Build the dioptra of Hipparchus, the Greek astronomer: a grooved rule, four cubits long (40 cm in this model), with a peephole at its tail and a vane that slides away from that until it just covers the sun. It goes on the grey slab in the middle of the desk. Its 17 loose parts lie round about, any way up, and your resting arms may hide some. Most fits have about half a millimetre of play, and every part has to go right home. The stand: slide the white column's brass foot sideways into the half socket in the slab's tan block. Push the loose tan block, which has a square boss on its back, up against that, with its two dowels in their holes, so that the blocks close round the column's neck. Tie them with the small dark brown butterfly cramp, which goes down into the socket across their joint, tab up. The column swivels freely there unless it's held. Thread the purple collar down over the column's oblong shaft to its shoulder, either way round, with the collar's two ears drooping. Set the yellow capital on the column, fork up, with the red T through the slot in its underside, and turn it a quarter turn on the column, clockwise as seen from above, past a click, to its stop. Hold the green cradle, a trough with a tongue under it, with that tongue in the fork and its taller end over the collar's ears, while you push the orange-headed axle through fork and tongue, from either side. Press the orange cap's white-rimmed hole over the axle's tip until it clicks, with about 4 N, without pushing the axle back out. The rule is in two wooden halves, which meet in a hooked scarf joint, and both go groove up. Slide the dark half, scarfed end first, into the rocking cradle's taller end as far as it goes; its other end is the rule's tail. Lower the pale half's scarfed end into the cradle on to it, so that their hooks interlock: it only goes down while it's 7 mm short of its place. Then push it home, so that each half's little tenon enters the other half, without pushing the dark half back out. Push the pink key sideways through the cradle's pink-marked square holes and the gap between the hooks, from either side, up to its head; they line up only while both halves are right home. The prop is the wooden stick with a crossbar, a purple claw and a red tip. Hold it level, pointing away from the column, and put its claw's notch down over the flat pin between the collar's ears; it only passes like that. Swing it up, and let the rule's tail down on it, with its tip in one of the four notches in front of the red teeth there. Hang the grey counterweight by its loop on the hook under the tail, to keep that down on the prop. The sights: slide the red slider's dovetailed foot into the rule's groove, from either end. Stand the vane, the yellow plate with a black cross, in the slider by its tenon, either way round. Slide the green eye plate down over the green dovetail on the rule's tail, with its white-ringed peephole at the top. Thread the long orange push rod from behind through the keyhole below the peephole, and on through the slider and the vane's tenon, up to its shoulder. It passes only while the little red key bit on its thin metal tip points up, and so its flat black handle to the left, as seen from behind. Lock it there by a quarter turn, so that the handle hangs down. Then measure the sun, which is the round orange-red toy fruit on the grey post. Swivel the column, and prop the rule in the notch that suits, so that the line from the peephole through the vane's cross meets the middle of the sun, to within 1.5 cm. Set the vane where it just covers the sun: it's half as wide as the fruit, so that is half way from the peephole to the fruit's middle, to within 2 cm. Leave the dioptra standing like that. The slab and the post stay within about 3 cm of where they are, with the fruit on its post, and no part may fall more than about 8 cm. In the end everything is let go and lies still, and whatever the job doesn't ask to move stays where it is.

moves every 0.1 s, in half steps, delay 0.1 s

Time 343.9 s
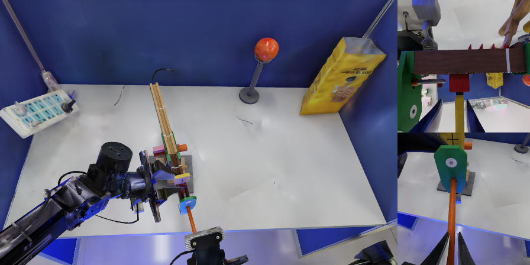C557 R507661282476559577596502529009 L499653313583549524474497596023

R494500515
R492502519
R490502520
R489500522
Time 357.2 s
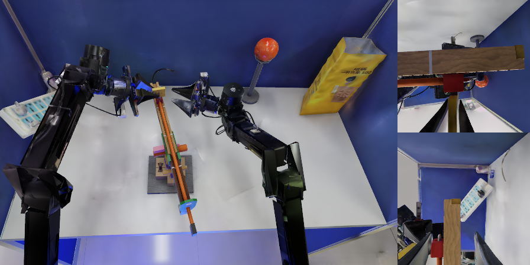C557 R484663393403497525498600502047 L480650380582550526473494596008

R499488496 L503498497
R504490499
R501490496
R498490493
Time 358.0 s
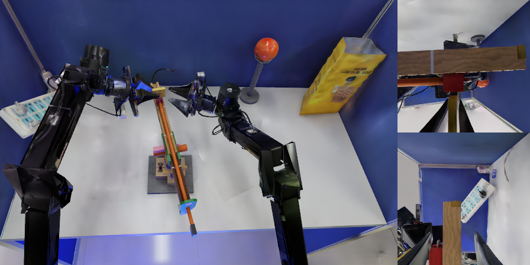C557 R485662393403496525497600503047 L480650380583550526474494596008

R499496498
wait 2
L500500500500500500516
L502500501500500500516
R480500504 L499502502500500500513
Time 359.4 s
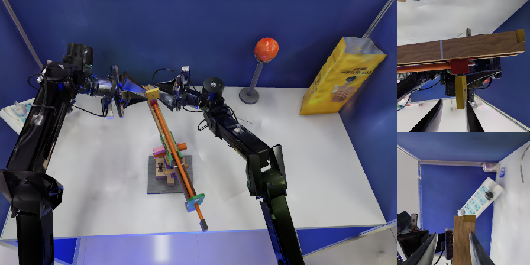C557 R472659395403495523496600504022 L470646374583550523477494597023

R501516504 L433488443500514500500
R508516509496506499500 L427488437500516500500
R517516511498510499500 L429486435500518500500
R535510515498522499500 L459492455500512500500
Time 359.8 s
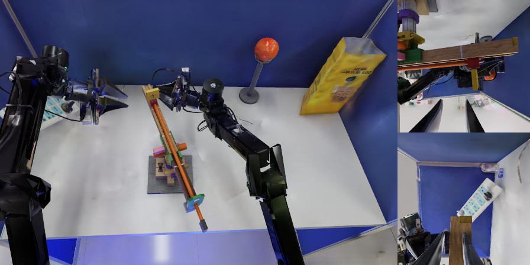C557 R473663395403496525497600502020 L457643364585550517485492599023

R551492517502530501500 L486506477496506499500
R567482520506538502500 L502504492
R576488518506542502500 L504500495
R580494513504544501500 L501498496
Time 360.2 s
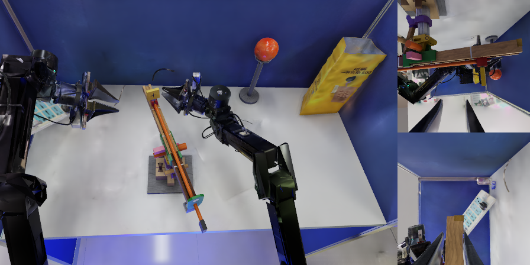C557 R484663397410497544497600501020 L455644362585550514488494599023

R581492509504546501500
R579488500504546501500
R580490497504546501500
R582492491504544499500
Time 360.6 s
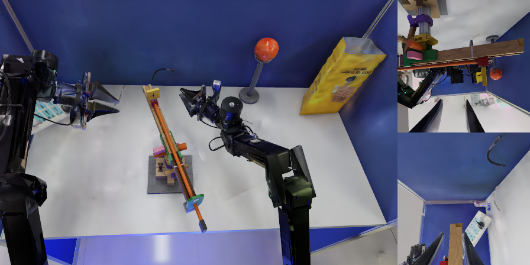C557 R498662397426497567498600502020 L456643362586550513488494599023

R581494486504544499500
R578494481504546499500
R576494477504546501500
R567494472504542501500
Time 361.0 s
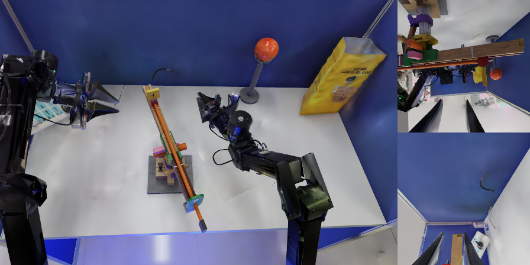C557 R513662393447498585499600502020 L455643362586550513488494599023

R559494471504538501500
R544494478502530499500
R534496483502522499500
R519498491502512499500
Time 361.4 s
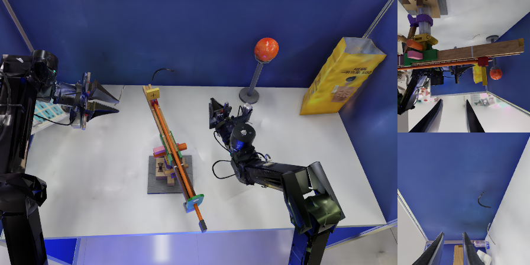C557 R521661388464496593500600504020 L455643362586550513488494599023

R509500498502506499500
hold
hold
hold
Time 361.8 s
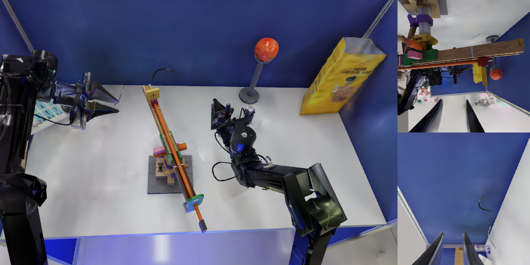C557 R522661388466496594500600505020 L455643362586550513488494599023

hold
hold
hold
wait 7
R454498520498476499512
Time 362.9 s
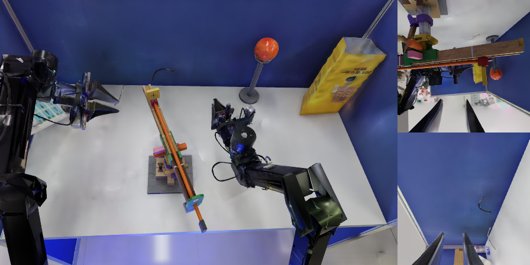C557 R522661388467496594500600505020 L455643362586550513488494599023

R411496540498452499512
R382500538497430497522
R381506527497424497516
R392508512495420496522
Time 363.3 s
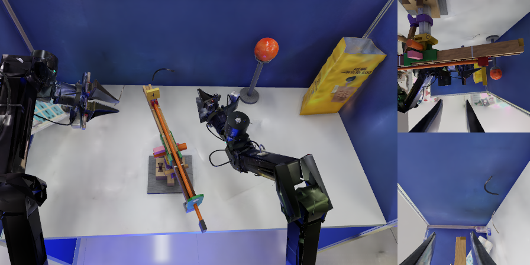C557 R503660395436495576499600506046 L455643362586550513488494599023

R402510498495420496515
R422512483494420498509
R436514471492420498500
R438512469492434498500
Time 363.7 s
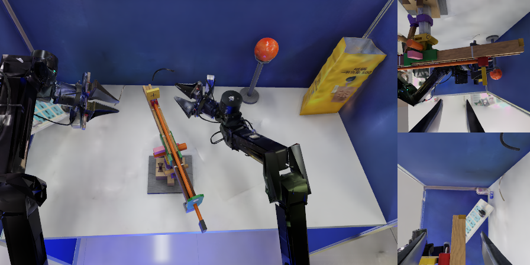C557 R487662395407496537497600504061 L455643362586550513488494599023

R435508474494450498500
R455504484494474498500
R481502488494488498500
R501496498
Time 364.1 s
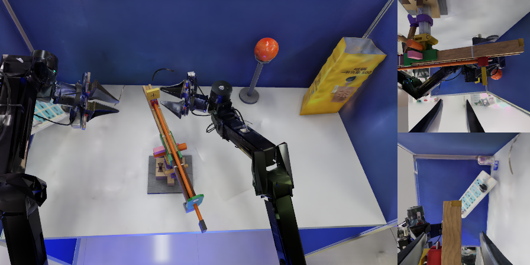C557 R477663391401497516498600501061 L455643362586550513488494599023

R504494501
R502496501
R504498501
hold
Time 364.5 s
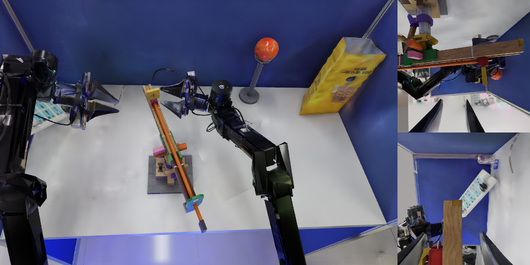C557 R478663392401497516498600501061 L455643362586550513488494599023

hold
hold
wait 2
R480500503
R460500507
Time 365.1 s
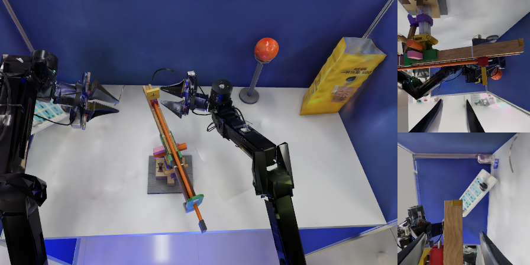C557 R478662392401497516497600501061 L455643362586550513488494599023

R446502505
R446504505
R462504508
R474502509
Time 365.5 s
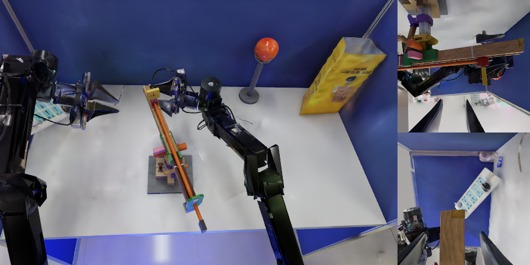C557 R469662393401497514497600501061 L455643362586550513488494599023

R486502506
R493502502
R496502501500500500460
R498500501502500501460
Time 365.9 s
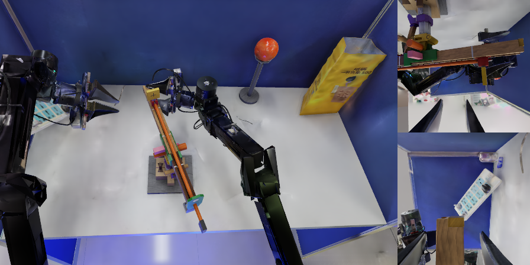C557 R467662393401497515498600500048 L455643362586550513488494599023

R498500501500500500472
R498500499500500500492
R498500499502500501494
R500500500502502501494
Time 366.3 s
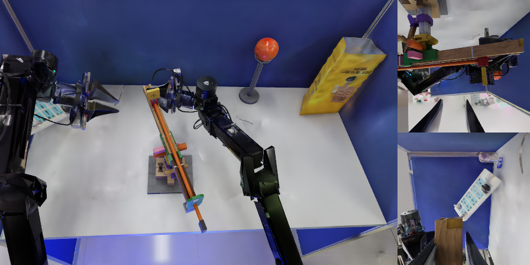C557 R467663394401498515498600500026 L455643362586550513488494599023

R500500500502502501494
R498498499500500500504
R499496498
hold
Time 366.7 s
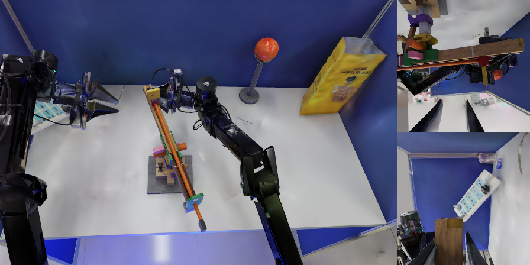C557 R467663394401497515497600500026 L455643362586550513488494599023

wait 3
R506498502500504500500
R513498506500508500500
R526498512502514501500
R535498515501520502500
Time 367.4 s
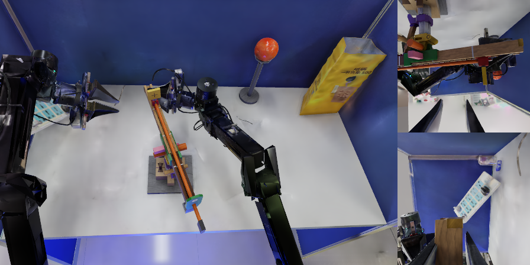C557 R469663395402498520498600500026 L455643362586550513488494599023

R549496519501528502500
R557496519501532502500
R564496517502536501500
R571496515502538501500
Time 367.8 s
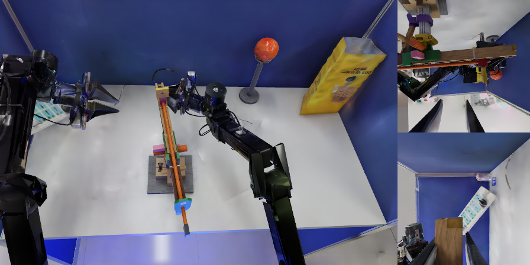C557 R479663398408498539498600501026 L455643362586550513488494599023

R574496509501540502500
R575496506501540502500
R575496501501540502500
R574496497501540502500
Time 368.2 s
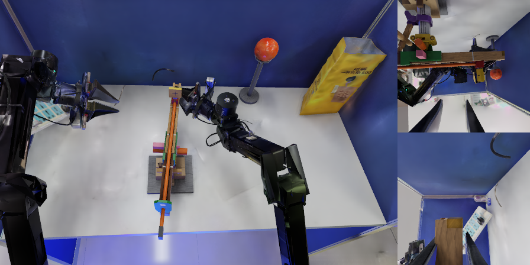C557 R493663398421498561498600501026 L455643362586550513488494599023

R574498491501540502500
R574498489501542502500
R570498483499540502500
R566498480499538502500
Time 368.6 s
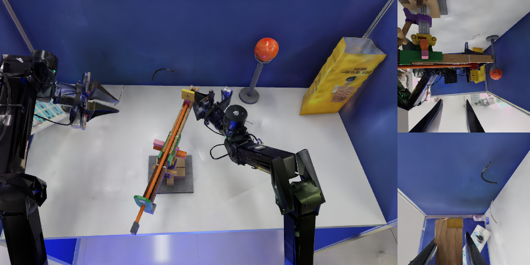C557 R507663396439498579499600502026 L455643362586550513488494599023

R559498478501534502500
R552496478501532502500
R546498478501530502500
R542498479501526502500
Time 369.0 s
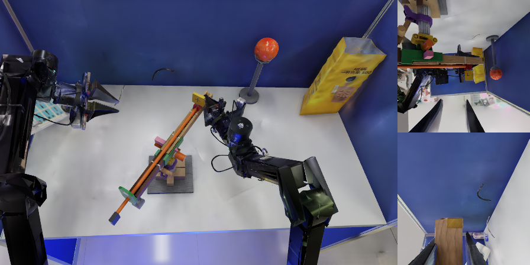C557 R516663391457498590500600502026 L455643362586550513488494599023

R532498482501522502500
R527498485501518502500
R519498491502512501500
R514498496502508501500
